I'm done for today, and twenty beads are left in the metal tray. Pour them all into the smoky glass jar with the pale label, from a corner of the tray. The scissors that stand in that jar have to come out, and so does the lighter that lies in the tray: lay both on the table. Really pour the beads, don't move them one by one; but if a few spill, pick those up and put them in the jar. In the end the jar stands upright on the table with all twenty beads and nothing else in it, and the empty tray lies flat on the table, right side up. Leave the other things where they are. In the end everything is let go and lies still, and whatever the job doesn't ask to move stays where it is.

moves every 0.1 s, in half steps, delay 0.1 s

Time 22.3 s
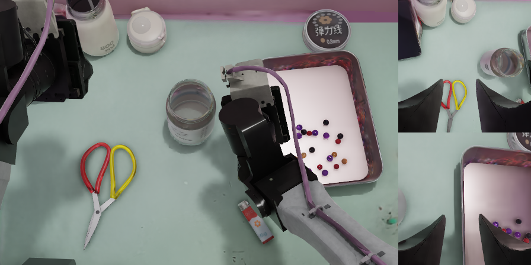C573 R526722330507555583596474509041 L454675331523567570597480488040

R507544489496496500500
R503536490496494500500
R501532490496494500500
R499530492496494500500
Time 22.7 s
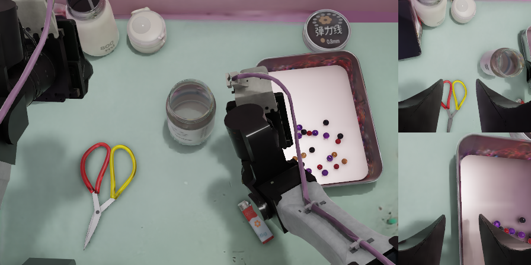C573 R528726329508555583596474508041 L454675331523567570597480488040

R499530492496494500500
R499526492496496500500
R499524492496496500478
R499522492496496500478
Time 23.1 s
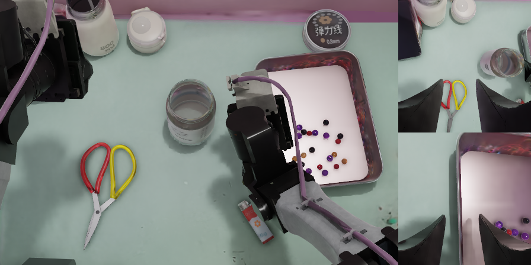C573 R528729330508556583596474508032 L454675331523567570597480488040

R499520492496496500488
R497516490496494502500
R497512492498494502500
R495510492498494502500
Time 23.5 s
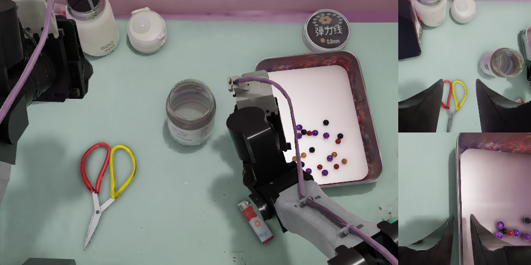C573 R529730329508556582596474508020 L454675331523567570597480488040

R495508492
R495508492
R496506494
R496502498
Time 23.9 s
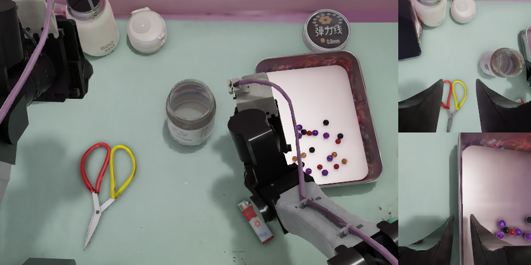C573 R528732328507557582596474510020 L454675331523567570597480488040

hold
hold
R500498500500500500480
R500498500500500500480
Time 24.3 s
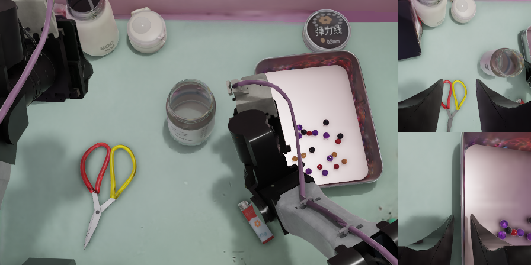C573 R528732328506557582596474511007 L454675331523567570597480488040

R500498500500500500493
hold
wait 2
R498490498
R500482498
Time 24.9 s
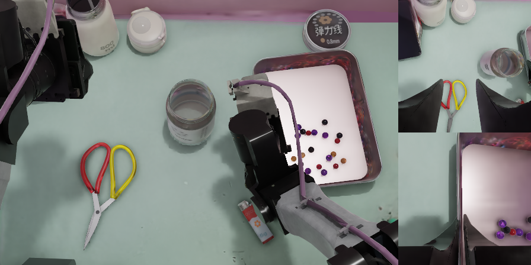C573 R528732328506557582596474511003 L454675331523567570597480488040

R500462498
R500444500
R499438508508504501498
R495434520514504503498
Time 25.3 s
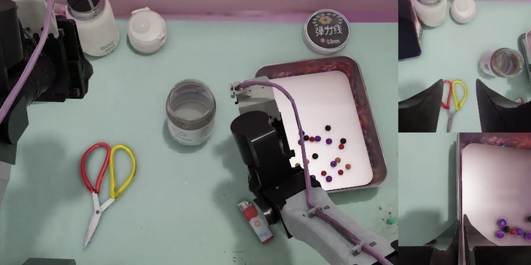C573 R529730324506563578596474514003 L454675331523567570597480488040

R492438529516504503498
R492444531516504503498
R494450528516504501498
R496454526516504501498
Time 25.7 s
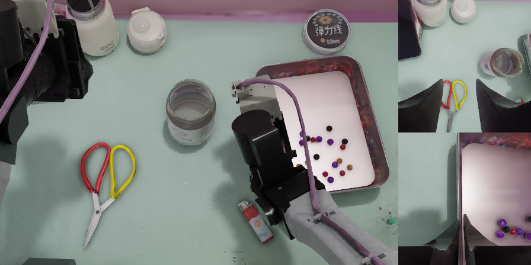C573 R529728324505562578596475514003 L454675331523567570597480488040

R496454528516504501498
R496454526516504501498
R498458524514504499498
R501470516510504499498
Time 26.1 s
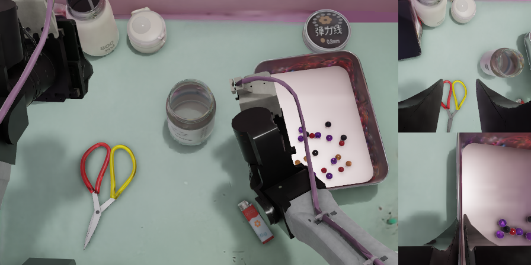C573 R528724326504559581596476513003 L454675331523567570597480488040

R503486508506504498498
R502496504
hold
hold
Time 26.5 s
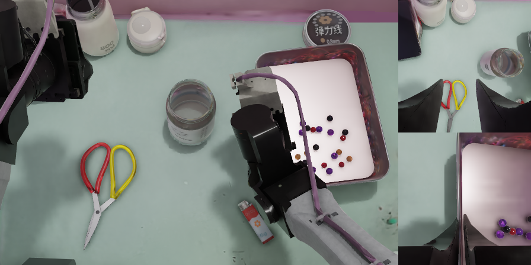C573 R529723327506557582596475510003 L454675331523567570597480488040

hold
R502492498498494498498
R504484496498488498498
R510464493498472498498
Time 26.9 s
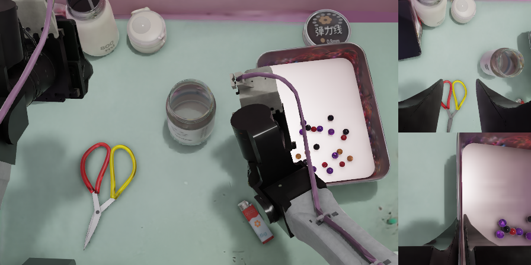C573 R529722327506557582596474511003 L454675331523567570597480488040

R514446493498460498498
R514432495496450496498
R504426498496440496498
R494426498496436496498
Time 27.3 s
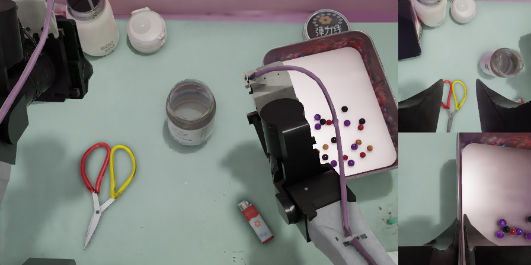C573 R534712325495560580592472527003 L454675331523567570597480488040

R486428497498432496498
R471434492495436490498
R463436486493442482498
R455440485492450474498
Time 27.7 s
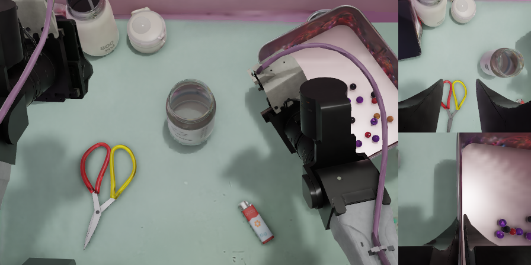C573 R535702323479566572580470551003 L454675331523567570597480488040

R453446485492456468498
R453456485490462465498
R461460485487468461498
R469466490491474458498
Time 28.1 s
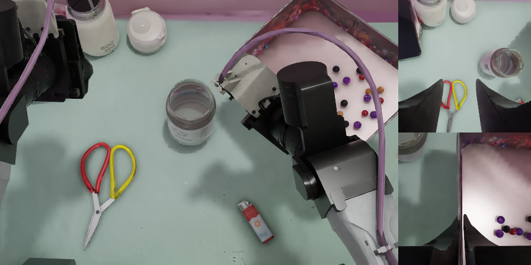C573 R527693319477575562560461570003 L454675331523567570597480488040

R474472496493476456498
R480482499495478454498
R486490501495482456498
R494496504498488466498
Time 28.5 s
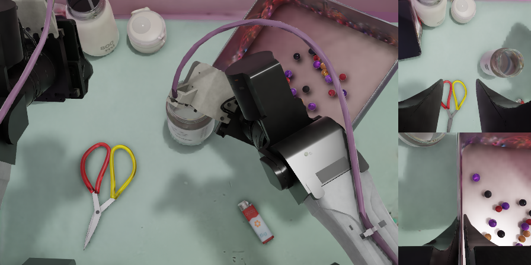C573 R521688318486582556539453579003 L454675331523567570597480488040

R496498504498490472498
R498498502498492474498
R494500500496492474498
R494502500496492476498
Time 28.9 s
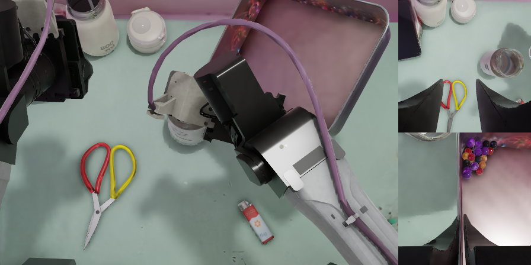C573 R519687318493583555528449581003 L454675331523567570597480488040

R494502500497494478498
R496502500497494478498
R500504500497498484498
R504506502497500490498
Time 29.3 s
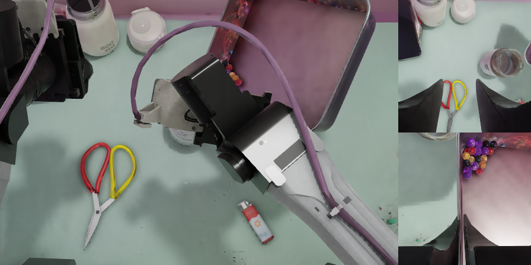C573 R517686318497584554519447583003 L454675331523567570597480488040

R508506501497502492498
R508508499498502494498
R508508499498502494498
R508508499496504494498
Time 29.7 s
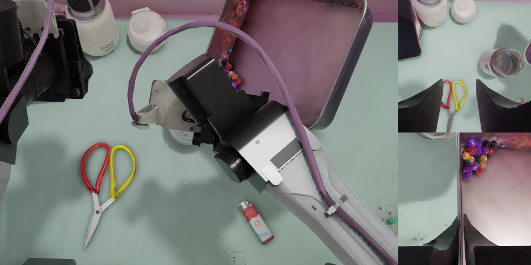C573 R517686318498584555518447583003 L454675331523567570597480488040

R506508500496502494498
R504506500
hold
hold
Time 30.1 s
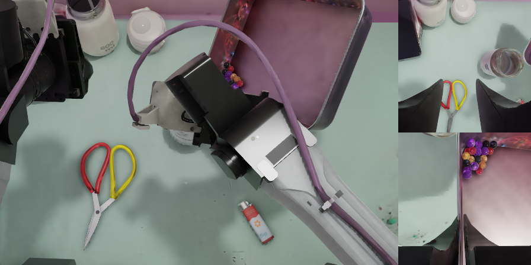C573 R518687318500585553517448584003 L454675331523567570597480488040

hold
R502500500502500496498
R502502502503496492498
R502504504509490479498
R502508504510482469498
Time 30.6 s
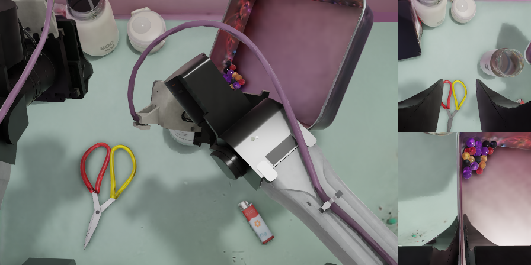C573 R518686318502584555515446583003 L454675331523567570597480488040

R502514504513478459498
R508522501515478453498
R506520502517476453498
R506516502521476453498
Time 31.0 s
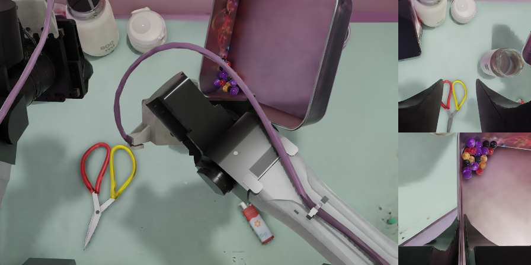C573 R516688319509578562494438578003 L454675331523567570597480488040

R508510499523476452498
R510506495527476454498
R514502493529476456498
R516498493531476458498
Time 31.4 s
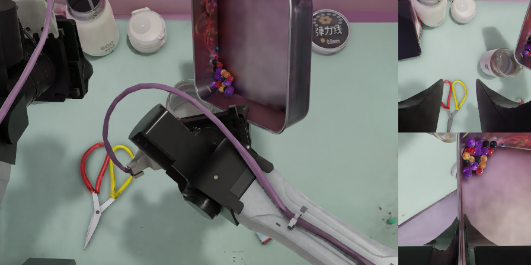C573 R514690319513567573471432567003 L454675331523567570597480488040

R516496493525482460498
R515496491522486462498
R511496491518494467498
R509496489514498471498
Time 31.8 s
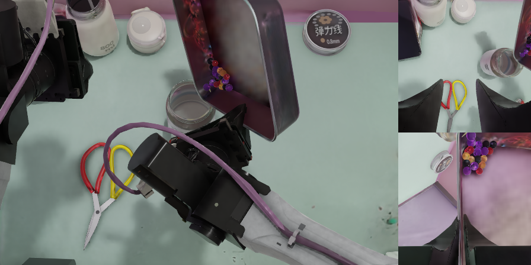C573 R513690319515556582453431556003 L454675331523567570597480488040

R505496492514500475498
R503502492512502475498
R503510492510504475498
R503512492510504475498
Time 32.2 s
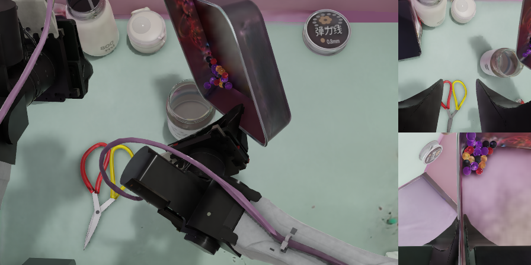C573 R512688318519549585446433551003 L454675331523567570597480488040

R503510490511504477498
R503508490513504477498
R505508490513504477498
R505508490513504477498
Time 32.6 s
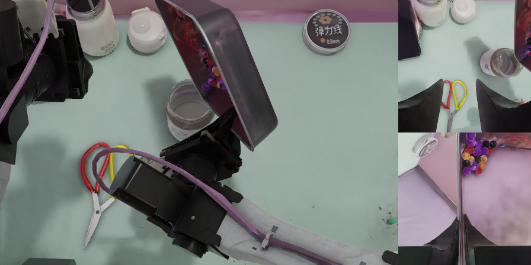C573 R510689317523543587439437548003 L454675331523567570597480488040

R507508489511504479498
R507510491509504481498
R511510491507504485498
R512508493507504489498
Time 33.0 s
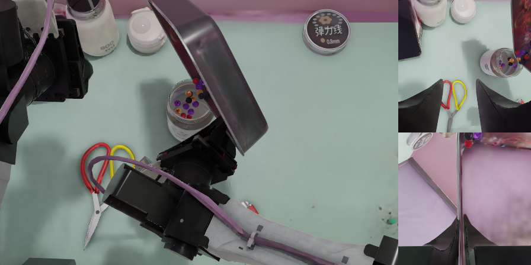C573 R509689317526539588436439546003 L454675331523567570597480488040

R514508493505504492498
R512510493503504492498
R512512493504502494498
R510512493
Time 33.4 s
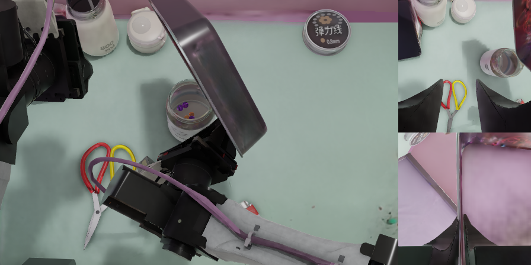C573 R510689316528537589434441546003 L454675331523567570597480488040

R506506496
R504504498
R502504500
hold
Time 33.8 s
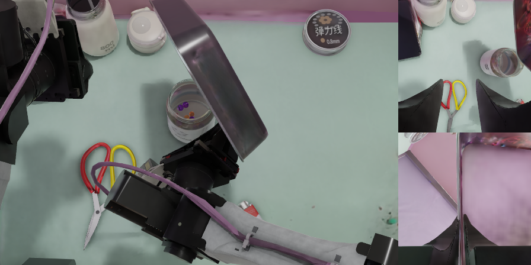C573 R511689316528536589434440545003 L454675331523567570597480488040

hold
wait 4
R498498496498502504498
R496494494499504510498
R495484490502510526498
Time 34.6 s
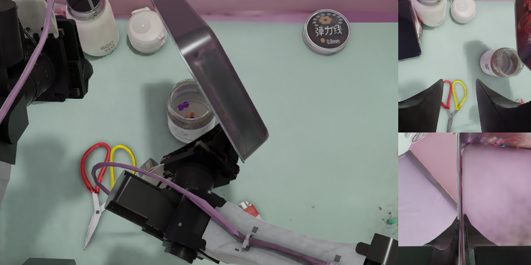C573 R512689315530535589435440546003 L454675331523567570597480488040

R491478493503514540498
R504476500505518552498
R515474507510520559498
R529480512510522559498
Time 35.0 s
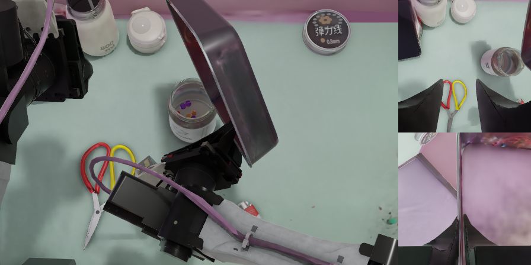C573 R513689314530541586448431551003 L454675331523567570597480488040

R539480517512524561498
R541492519512524559498
R543508517508522554498
R541520515503520550498
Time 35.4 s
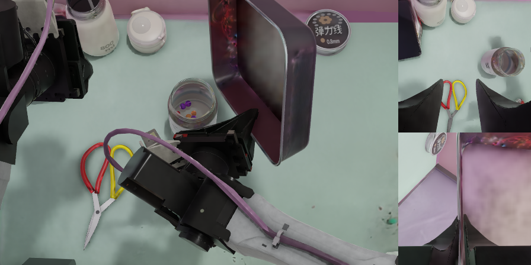C573 R520688317529544585479416550003 L454675331523567570597480488040

R537522516503518550498
R533520518503518550498
R531520518505518550498
R529520518505518550498
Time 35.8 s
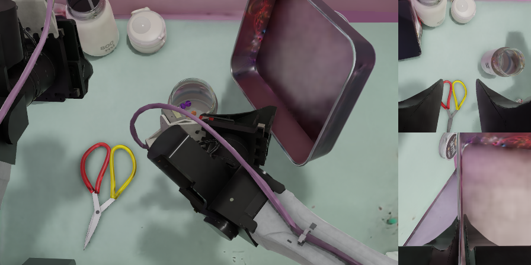C573 R527692320528548583508413548003 L454675331523567570597480488040

R525522516503516552498
R521520519503516552498
R517520519506514554498
R509526517506514554498
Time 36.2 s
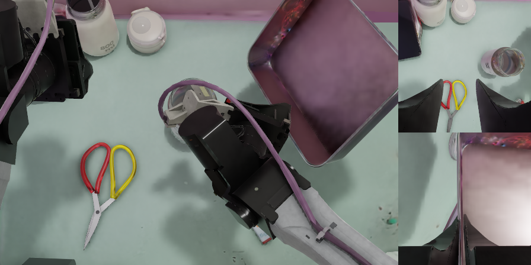C573 R532697323526552581536417542003 L454675331523567570597480488040

R503534514506512554498
R493546511506512554498
R486552507506512554498
R482556505506514554498
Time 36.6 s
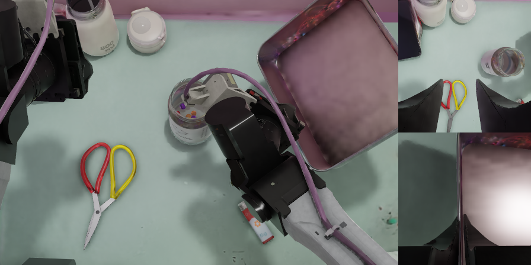C573 R534705325521555581560428534003 L454675331523567570597480488040

R482554505506514554498
R480556505504514554498
R480558507503514552498
R476560508503514552498
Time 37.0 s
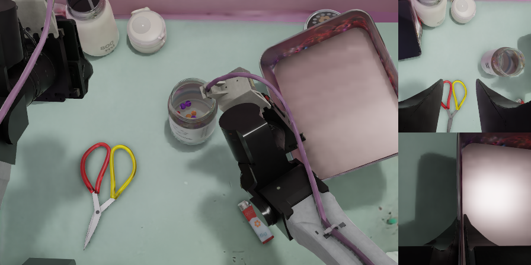C573 R533714325516555582581445522003 L454675331523567570597480488040

R474562508501514552498
R478542505499506538498
R480536505498504532498
R479530509502502528498
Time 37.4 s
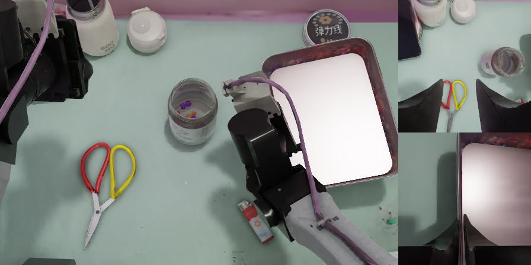C573 R532723325512556582592463512003 L454675331523567570597480488040

R481530509502500526498
R484530503497498518498
R486524503497496510498
R484518507499494508498
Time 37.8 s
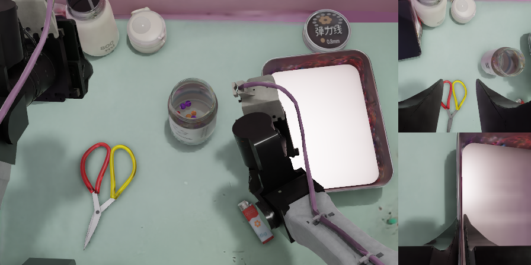C573 R531728326510557582596472508003 L454675331523567570597480488040

R486516507498492506498
R488514505498492504498
R488514505498492502498
R488514505498492502498
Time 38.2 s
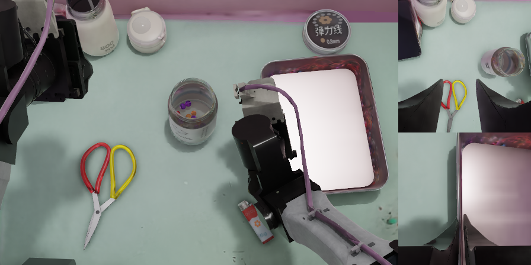C573 R531730326510557582596473507003 L454675331523567570597480488040

R488510505498490502498
R490506505498490502498
R490504505498490502498
R490504505498490500498
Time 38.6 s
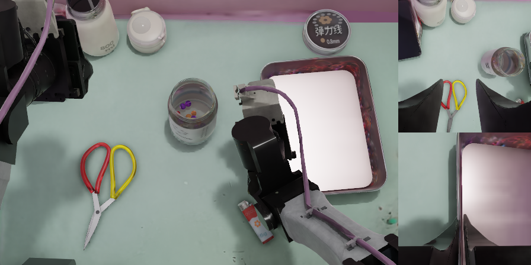C573 R531731326510556582596474507003 L454675331523567570597480488040

R488504505498490500498
R488504505498490500498
R490504503498492500498
R492502503498492500498
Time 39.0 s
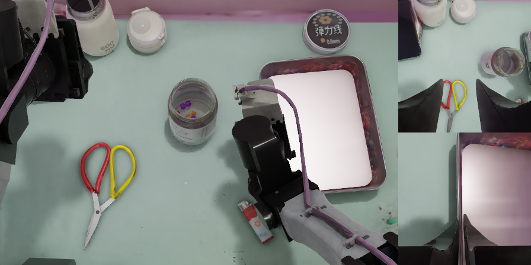C573 R530732326508556582596474509003 L454675331523567570597480488040

R494500502
R496500500
hold
hold
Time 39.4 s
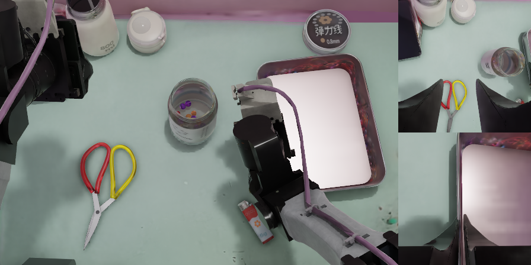C573 R530732327506557582596474510003 L454675331523567570597480488040

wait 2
R498498500500500500540
R498500500500500500540
R498498500500500502526
hold
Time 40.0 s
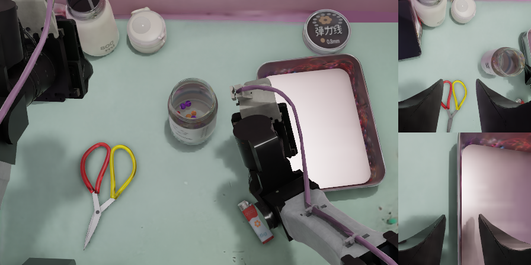C573 R530732327506557582596473512041 L454675331523567570597480488040

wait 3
R496492500
R496486500
R492466505502502504538
R489444509504502506538
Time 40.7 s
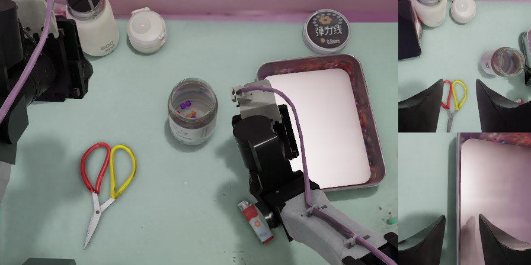C573 R531732325507559580595472512057 L454675331523567570597480488040

R483418513507502510522
R479402513507500514500
R473382514505496520500
R469372512504494526500
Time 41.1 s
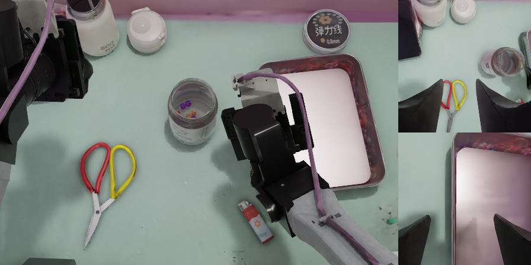C573 R529719325506561579596474513079 L454675331523567570597480488040

R459370515504494530500
R455376513502494530500
R435400512500494528500
R419418511500494526500
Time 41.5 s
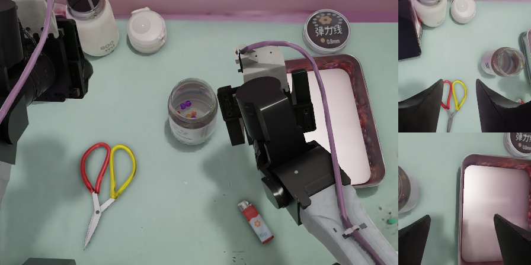C573 R522698327495562578598487516079 L454675331523567570597480488040

R404448508497496522500
R404476504495498516500
R414488504497502512500
R444490506499506508500
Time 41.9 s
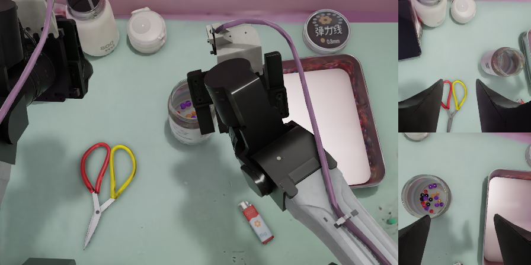C573 R508693327487563576597494522079 L454675331523567570597480488040

R458488507500508506500
R464488506502508506500
R462490507502506504500
R466492506502504504500
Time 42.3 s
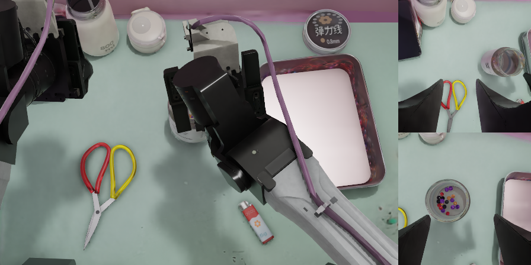C573 R501692328486563576598497521079 L454675331523567570597480488040

R472494506
R478494505
R478492505
R478492505500504502500
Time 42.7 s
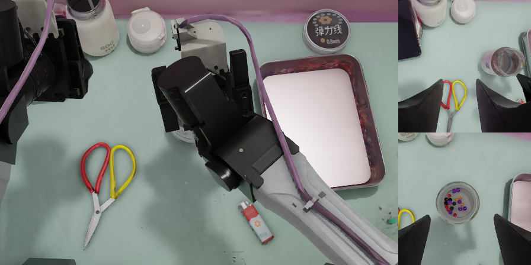C573 R498692328485563576598498521079 L454675331523567570597480488040

R478494505
R480496505
R486496503
R492496503
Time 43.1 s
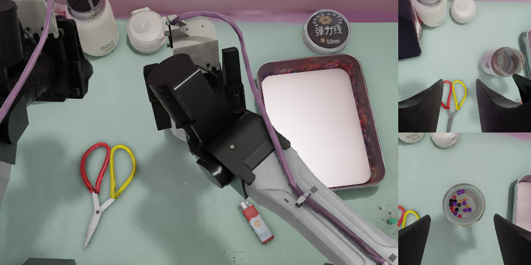C573 R495692328485563576598499521079 L454675331523567570597480488040

R494496504
R494496504
R494496504
R496498502
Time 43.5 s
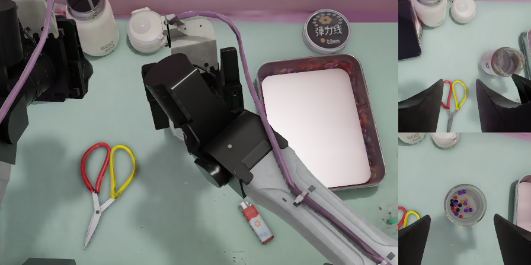C573 R495691328485563576598499520079 L454675331523567570597480488040

hold
hold
hold
hold
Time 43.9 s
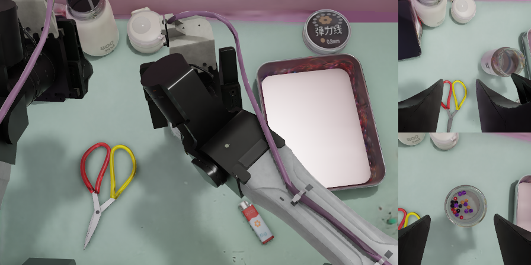C573 R495691329486563577598499519079 L454675331523567570597480488040

hold
hold
hold
hold
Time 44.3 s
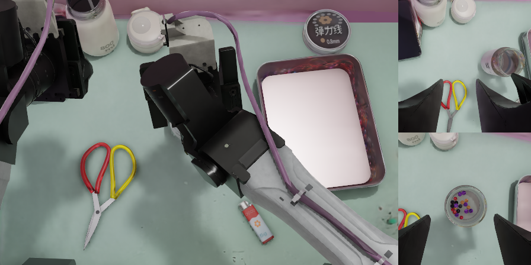C573 R495691329486563577598499519079 L454675331523567570597480488040

hold
hold
hold
hold
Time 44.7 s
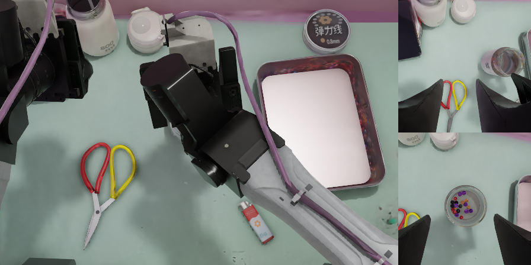C573 R495691329486563577598499519079 L454675331523567570597480488040

hold
hold
